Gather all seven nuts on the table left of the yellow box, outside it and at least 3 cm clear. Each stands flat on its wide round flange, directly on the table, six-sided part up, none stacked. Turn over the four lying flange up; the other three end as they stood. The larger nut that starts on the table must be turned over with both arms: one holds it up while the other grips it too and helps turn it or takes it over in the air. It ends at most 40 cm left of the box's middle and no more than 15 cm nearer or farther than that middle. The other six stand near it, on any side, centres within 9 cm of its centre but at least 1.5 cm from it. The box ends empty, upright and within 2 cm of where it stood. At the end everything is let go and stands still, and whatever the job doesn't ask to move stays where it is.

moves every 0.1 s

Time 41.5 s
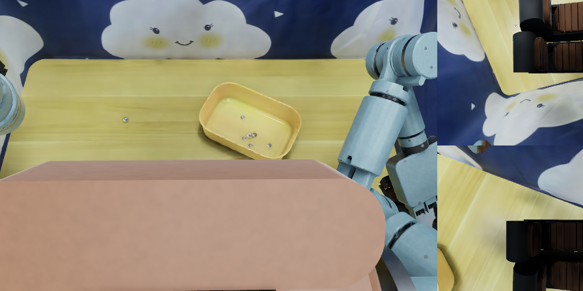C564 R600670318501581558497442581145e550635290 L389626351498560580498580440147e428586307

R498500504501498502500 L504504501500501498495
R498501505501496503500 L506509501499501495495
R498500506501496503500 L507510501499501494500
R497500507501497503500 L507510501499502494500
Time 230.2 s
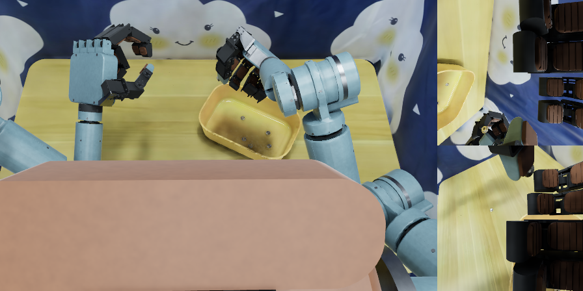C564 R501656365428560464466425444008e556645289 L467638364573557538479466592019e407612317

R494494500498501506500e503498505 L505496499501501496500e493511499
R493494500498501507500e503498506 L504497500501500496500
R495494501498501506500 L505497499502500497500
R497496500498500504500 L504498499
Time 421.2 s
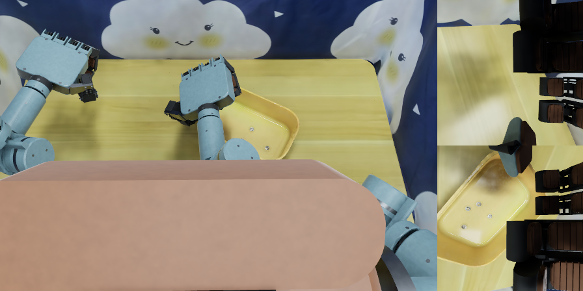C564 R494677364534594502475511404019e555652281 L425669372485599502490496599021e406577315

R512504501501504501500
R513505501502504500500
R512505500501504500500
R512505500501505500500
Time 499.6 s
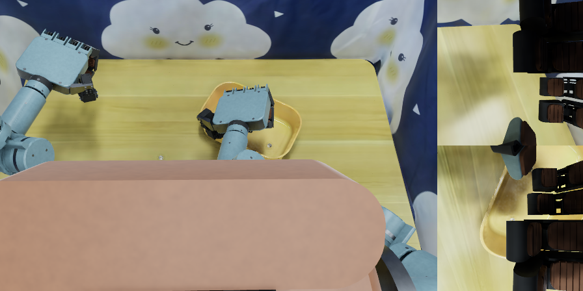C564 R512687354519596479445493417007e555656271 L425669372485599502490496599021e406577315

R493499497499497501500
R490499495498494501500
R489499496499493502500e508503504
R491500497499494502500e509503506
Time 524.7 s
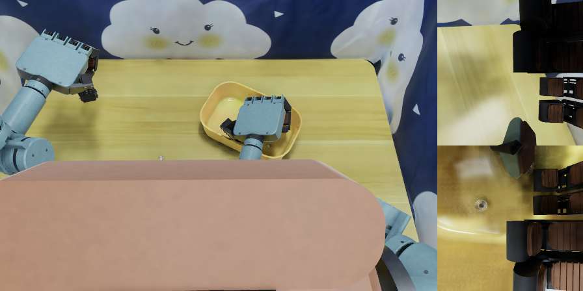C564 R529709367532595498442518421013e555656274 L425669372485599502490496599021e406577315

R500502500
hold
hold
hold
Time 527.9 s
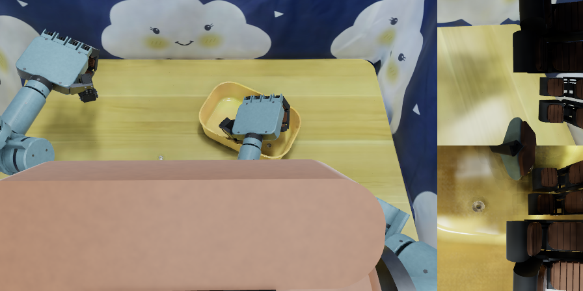C564 R528708368532595498442518420008e555655275 L425669372485599502490496599021e406577315

R500496500
hold
hold
hold
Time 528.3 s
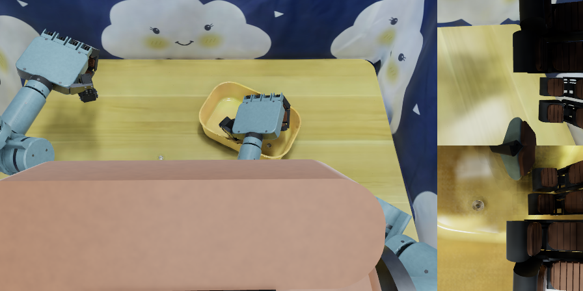C564 R528707368531595498442518420008e555656274 L425669372485599502490496599021e406577315

hold
R500501500
R500502500
R500502500
R500502500
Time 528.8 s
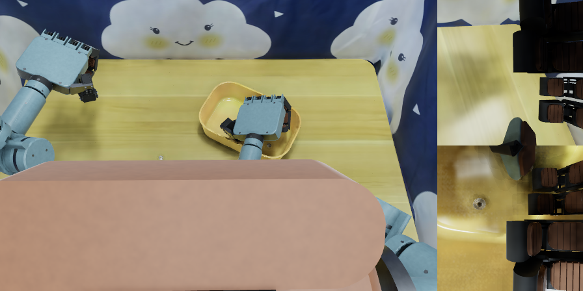C564 R528709367532595498442518421008e555655274 L425669372485599502490496599021e406577315

R500502500
hold
hold
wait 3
R500499500500500500509
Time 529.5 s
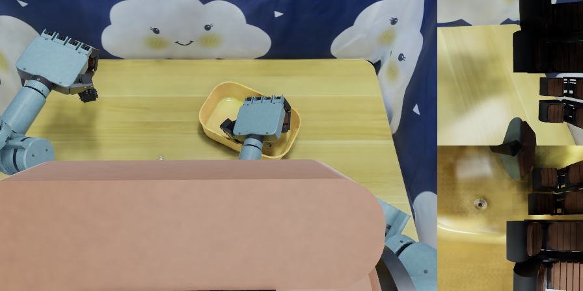C564 R528709367532595498442518421007e555655274 L425669372485599502490496599021e406577315

R500498500500500500509
hold
hold
R500498500500500500508
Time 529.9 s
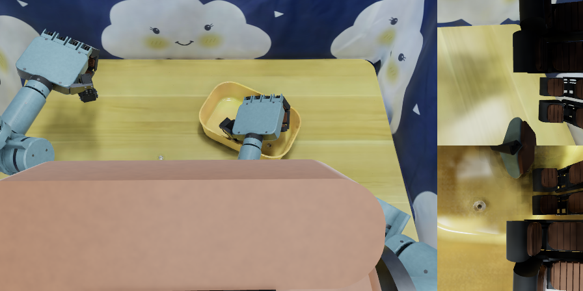C564 R528708368531595498442518420014e555655274 L425669372485599502490496599021e406577315

R500497500500500500508
R499497500
R498498499
hold
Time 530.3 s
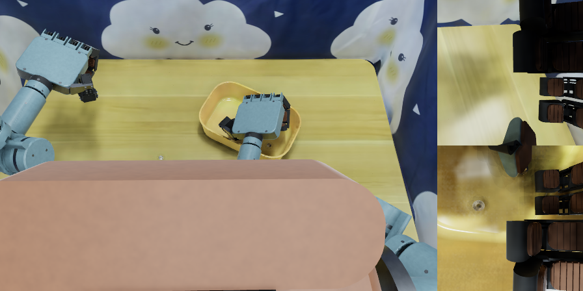C564 R528707368531595498442518420019e555656274 L425669372485599502490496599021e406577315

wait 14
R500501500
R500501500
R501501500
R500502500
R500502500
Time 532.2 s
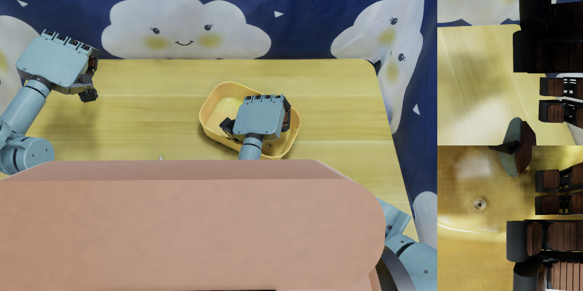C564 R528708367532595498442518421019e555655274 L425669372485599502490496599021e406577315

hold
R500502500
R500502500
R500500500
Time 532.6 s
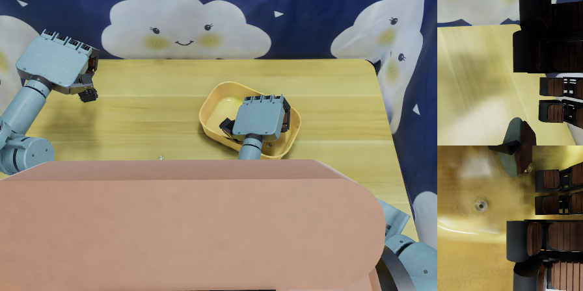C564 R528708367532595498442518421018e555655274 L425669372485599502490496599021e406577315

hold
hold
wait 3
R500499500
R499499499
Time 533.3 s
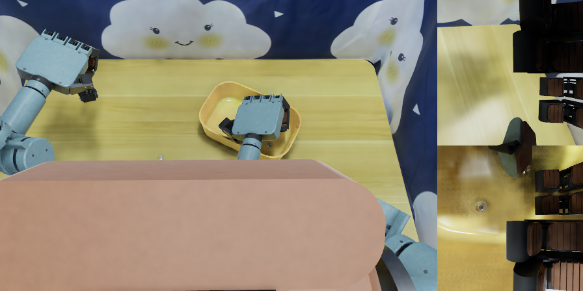C564 R528708367532595498442518420019e555655274 L425669372485599502490496599021e406577315

R499500498
hold
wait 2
R500500500
R500502499
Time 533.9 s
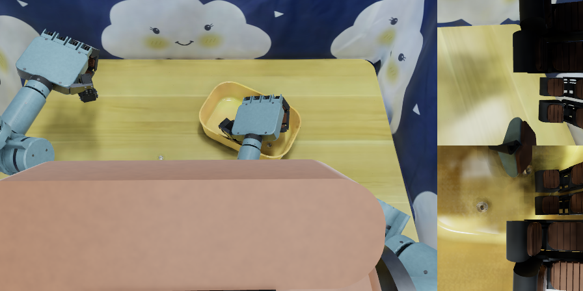C564 R528708367531595498442518420019e555655274 L425669372485599502490496599021e406577315

hold
hold
hold
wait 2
R500501500500500500495
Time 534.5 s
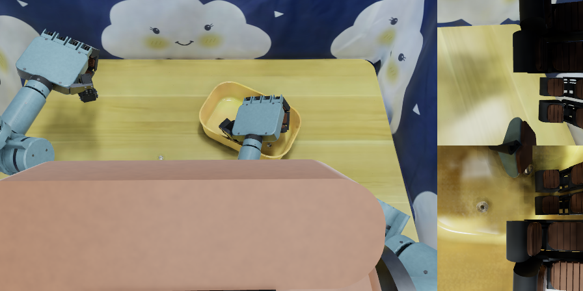C564 R528708367531595498442518421018e555655274 L425669372485599502490496599021e406577315

R500502500500500500495
R500502500
R500502501
R500503500
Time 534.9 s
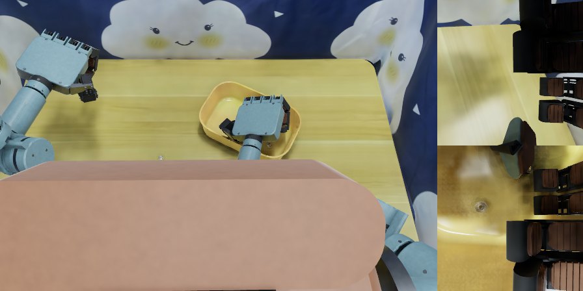C564 R528709367532595499442519421014e554655274 L425669372485599502490496599021e406577315

hold
hold
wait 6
R500502500500500500494
R499503500500500500494
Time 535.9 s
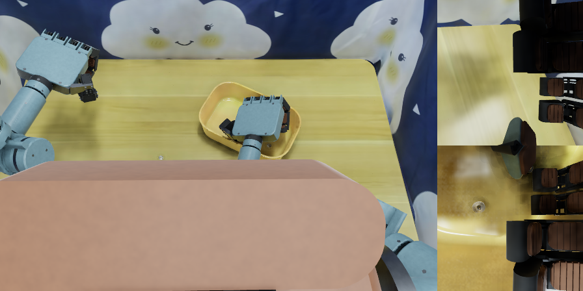C564 R528709368532595499442519421008e553654274 L425669372485599502490496599021e406577315

R499502499
hold
R500499499
R500497499
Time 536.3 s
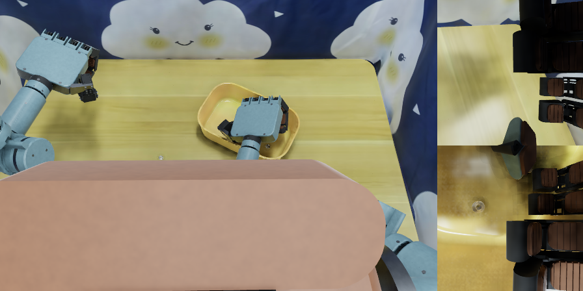C564 R527709367532595499442519420008e553654274 L425669372485599502490496599021e406577315

R500497500
R500497501
hold
hold
